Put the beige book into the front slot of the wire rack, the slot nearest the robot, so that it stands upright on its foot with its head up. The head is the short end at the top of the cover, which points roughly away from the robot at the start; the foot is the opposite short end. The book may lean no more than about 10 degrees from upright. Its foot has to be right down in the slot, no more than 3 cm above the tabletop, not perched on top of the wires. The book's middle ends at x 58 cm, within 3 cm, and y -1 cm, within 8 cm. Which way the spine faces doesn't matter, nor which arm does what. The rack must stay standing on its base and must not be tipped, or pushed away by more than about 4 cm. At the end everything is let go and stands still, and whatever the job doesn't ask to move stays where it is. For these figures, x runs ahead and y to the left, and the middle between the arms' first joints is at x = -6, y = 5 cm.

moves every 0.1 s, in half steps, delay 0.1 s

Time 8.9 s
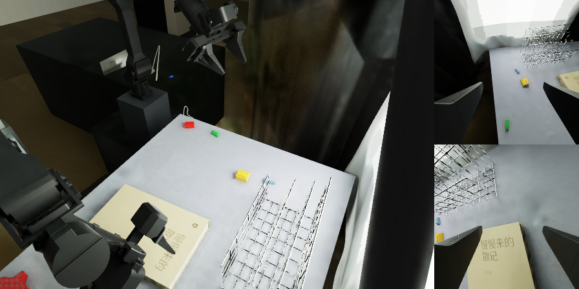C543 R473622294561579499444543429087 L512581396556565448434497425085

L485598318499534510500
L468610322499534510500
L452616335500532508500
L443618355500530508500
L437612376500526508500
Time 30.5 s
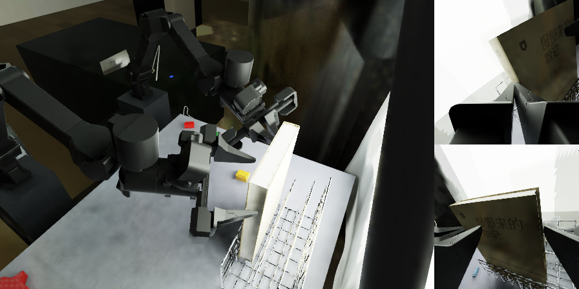C543 R514587315599511498495527404087 L534593342551512415420543458000

R504504516 L490506491
R502502515 L488508491
R502504515 L488508491
R504504516 L488508491
R504504516 L488506491
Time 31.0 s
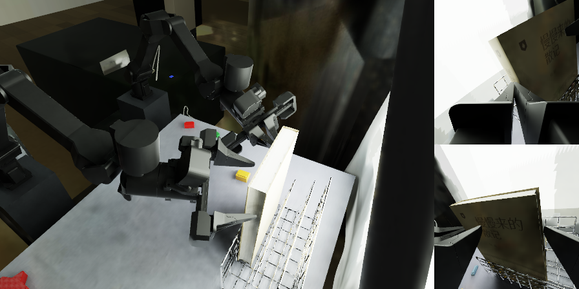C543 R514589315599511498495527404087 L534595342551512415420543458000

R504504516 L488506491
R503506513 L488506491
R504504516 L488506491
R504500516 L488506491
R504506517 L490508491
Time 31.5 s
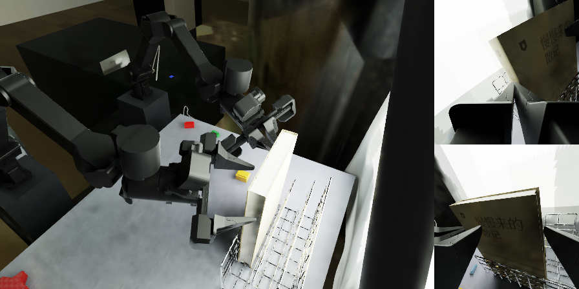C543 R514591315599510498495527404087 L534597342551511415420543458000

R502506515 L488510491
R504508516 L488512491
R504504517502494501500 L489510493
R504500517502494501500 L491510494
R503502519 L489508493
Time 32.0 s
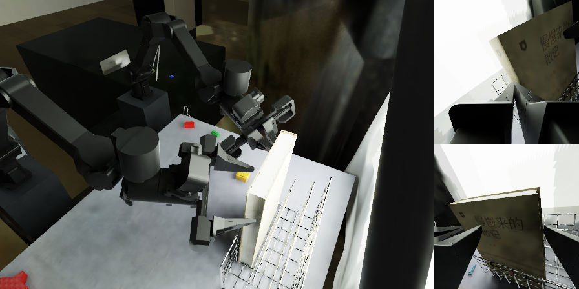C543 R514591315599510498495526404087 L534597342551510414420543458000

R504500517 L489508493
R506502518 L489508493
R506500518 L489506493
R504500517 L489508493
R504502517 L490510491
R504502517 L489508493
R504500517 L489506493
R504502517 L489508493
R504502517 L490510491
R504504517 L490510491
R504502517 L491506494
R504502517 L489504493
R504502517 L489506493
R504500517 L489510493
R504500517 L489506493
R501500511 L494506500
R498500501499498502500 L496508507
R497498497 L499506512
R496498493500500500500 L502506515
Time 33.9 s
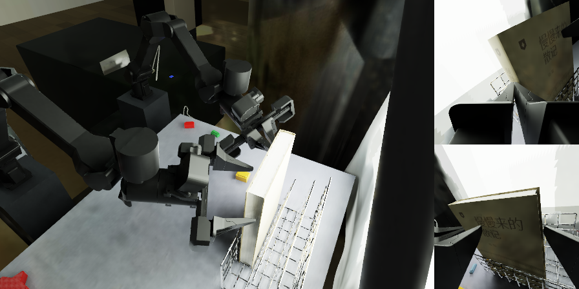C543 R514591315599510499497527404087 L533597342549511413419543460000

R491498487500502500500 L505500520
R488498484500504500500 L506498524
R480490491 L493496521
R476490498 L484494521
R475490502500502500500 L479490517
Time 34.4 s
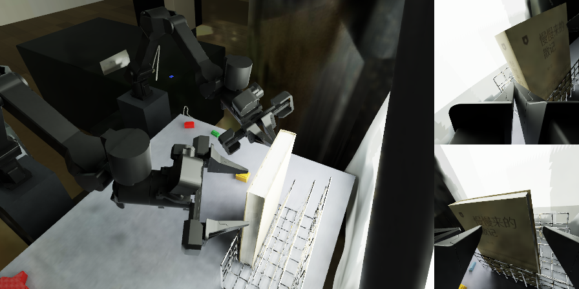C543 R510590313599511498495527404087 L532596348548511413419542460000

R477490500 L483490516
R479492503 L484492514499500502540
R481490503 L484492512500498500540
R483492504500502500500 L485494511500500500540
R484492504 L487496509500500500540
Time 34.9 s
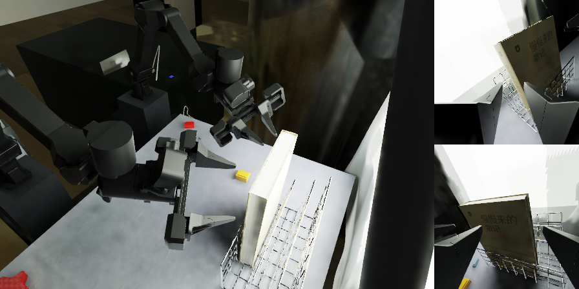C543 R505587314599510497495527404087 L528594351548511413419543460048

R486494505 L488496507502500501539
R488494505 L490496508500500500527
R491496504 L489496503500500500506
R484490504 L487494509
R480488507 L480488511
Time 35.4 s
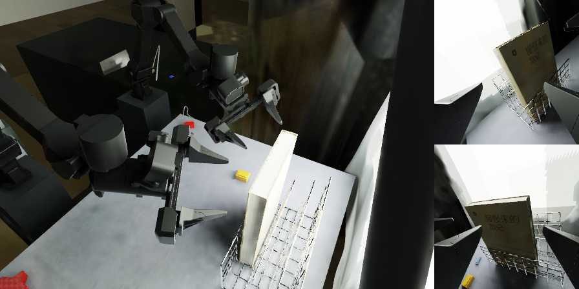C543 R502586315599510497494527404087 L525592352548511413419543460086

R476482506500502500500 L478486513
R480488507 L481490510
R489492503 L492496506
hold
hold
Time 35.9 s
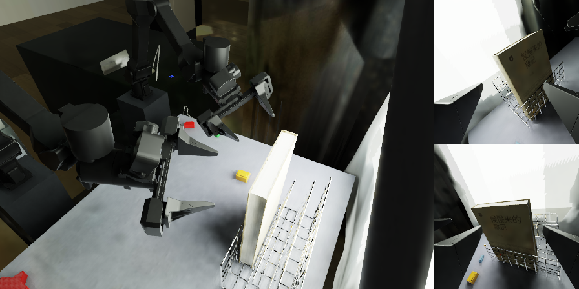C543 R498583317599510496494527404087 L521589354548511413419543460086

hold
hold
hold
hold
hold
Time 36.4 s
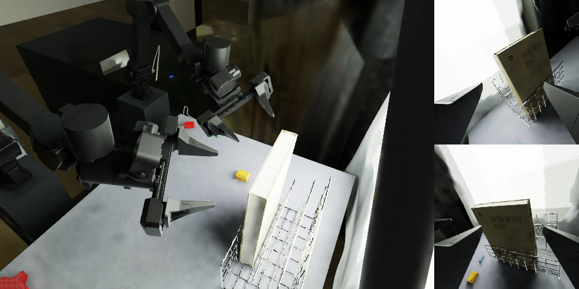C543 R498583317599510496494527404087 L521590354548511413419543460086

hold
hold
hold
hold
hold
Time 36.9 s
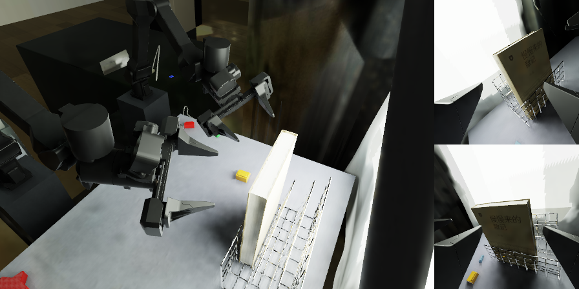C543 R498583317599510496494527404087 L521590355548511413419543460086

hold
hold
hold
hold
hold
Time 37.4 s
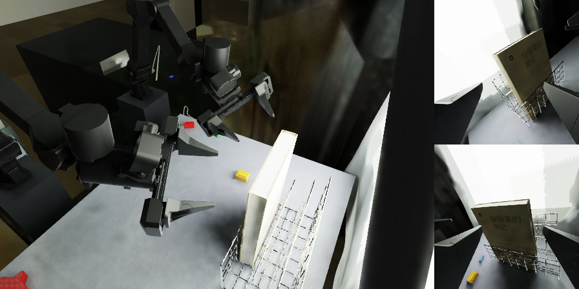C543 R498583317599510496494527404087 L521590355548511413419543460086

done
